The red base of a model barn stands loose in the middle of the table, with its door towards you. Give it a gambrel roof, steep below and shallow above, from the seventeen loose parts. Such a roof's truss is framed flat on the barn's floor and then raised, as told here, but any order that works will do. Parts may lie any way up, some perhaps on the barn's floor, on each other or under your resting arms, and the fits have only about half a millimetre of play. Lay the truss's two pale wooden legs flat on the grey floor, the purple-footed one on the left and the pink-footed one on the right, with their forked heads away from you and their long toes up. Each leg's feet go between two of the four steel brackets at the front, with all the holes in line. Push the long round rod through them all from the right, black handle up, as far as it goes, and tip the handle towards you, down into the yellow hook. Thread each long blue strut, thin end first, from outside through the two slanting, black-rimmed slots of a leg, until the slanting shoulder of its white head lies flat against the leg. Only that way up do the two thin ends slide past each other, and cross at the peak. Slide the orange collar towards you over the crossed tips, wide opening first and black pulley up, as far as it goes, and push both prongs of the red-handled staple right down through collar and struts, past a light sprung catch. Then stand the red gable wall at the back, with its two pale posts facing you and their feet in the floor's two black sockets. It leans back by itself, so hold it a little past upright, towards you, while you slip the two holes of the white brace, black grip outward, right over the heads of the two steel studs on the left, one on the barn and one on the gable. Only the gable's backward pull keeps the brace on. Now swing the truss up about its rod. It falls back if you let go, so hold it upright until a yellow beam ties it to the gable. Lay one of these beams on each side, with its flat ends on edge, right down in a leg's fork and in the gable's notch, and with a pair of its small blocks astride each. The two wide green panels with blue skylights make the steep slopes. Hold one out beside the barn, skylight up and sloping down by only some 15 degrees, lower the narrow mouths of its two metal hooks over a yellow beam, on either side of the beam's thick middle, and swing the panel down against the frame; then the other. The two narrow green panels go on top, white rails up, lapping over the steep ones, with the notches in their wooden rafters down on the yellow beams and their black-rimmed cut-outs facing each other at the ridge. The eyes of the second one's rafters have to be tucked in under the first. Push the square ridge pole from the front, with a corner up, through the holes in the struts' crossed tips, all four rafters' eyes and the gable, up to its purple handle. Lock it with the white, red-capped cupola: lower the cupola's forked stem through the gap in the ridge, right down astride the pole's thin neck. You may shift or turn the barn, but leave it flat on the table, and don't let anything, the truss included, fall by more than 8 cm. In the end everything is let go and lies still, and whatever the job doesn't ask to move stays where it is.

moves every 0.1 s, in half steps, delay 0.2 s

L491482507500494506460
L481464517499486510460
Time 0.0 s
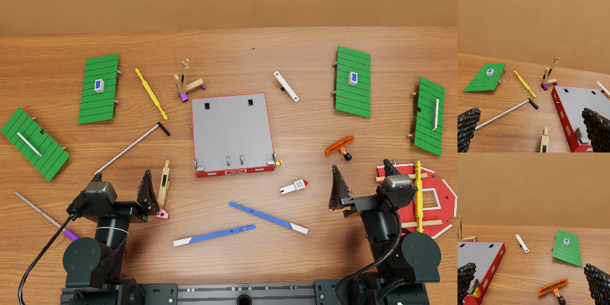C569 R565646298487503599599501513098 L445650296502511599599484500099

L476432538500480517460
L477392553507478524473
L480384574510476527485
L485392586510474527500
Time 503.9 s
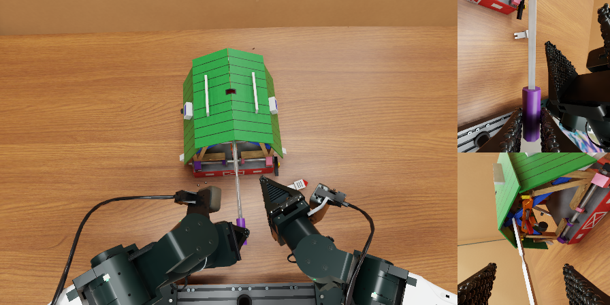C569 R516645286454533583519594473059 L506648265566568531570429505016

L497500508
L499500508
L499500508
L500500506
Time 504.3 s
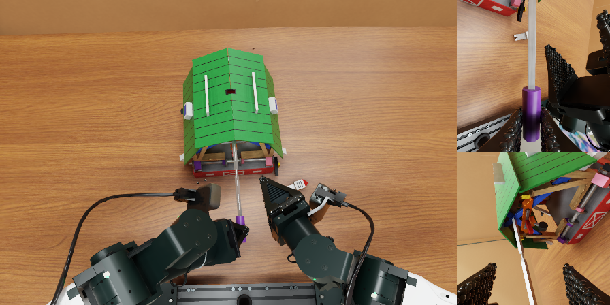C569 R516645286454533583519594473060 L506648267566568531570429505016

L497500508
L497500508
L499500510
L499502510
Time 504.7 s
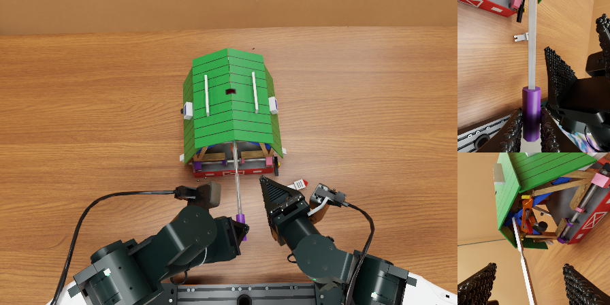C569 R516645286454533583519594473060 L506647267566568531570429505016

L499500510
L497500509
L499500510
L498502512
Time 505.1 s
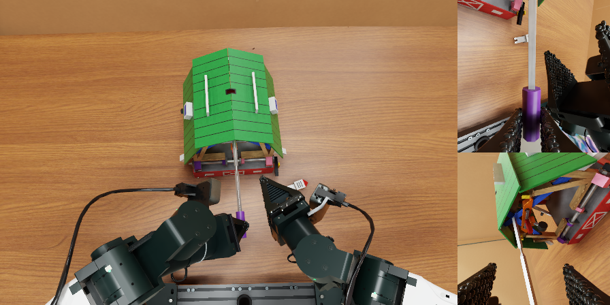C569 R516645286454533583519594473060 L506647269566568531570429505016

L497502514
L500500500500500500490
L500500500
hold
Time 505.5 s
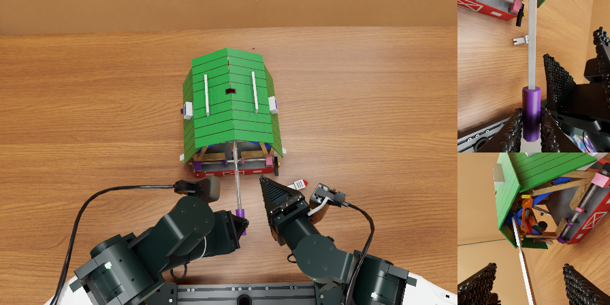C569 R516645286454533583519594473060 L506647270567568531570429505016

hold
L499502502
L499502504
L499502508499502502490
L499500510
L498500512
L499500510
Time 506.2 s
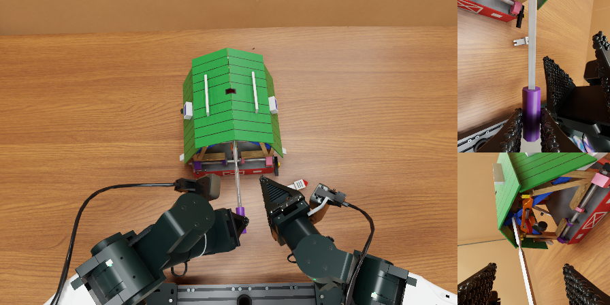C569 R516645286454533583519594473060 L506647271566568531570429506016

L498500512
L497502514
L499502515
L499502515
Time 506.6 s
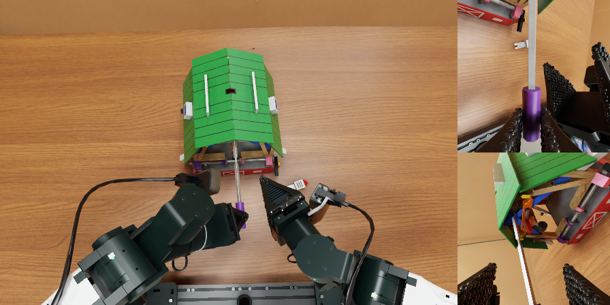C569 R516645286454533582519594473060 L505647273566569531571430506016

L497504514
L497504514
L499504508
L499504508
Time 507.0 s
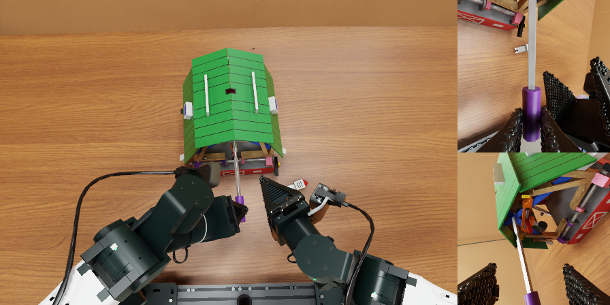C569 R516645286454533582519594473060 L505647276566569531571430506016

L499502510
L499502508
L499504510
L498504512500502500490
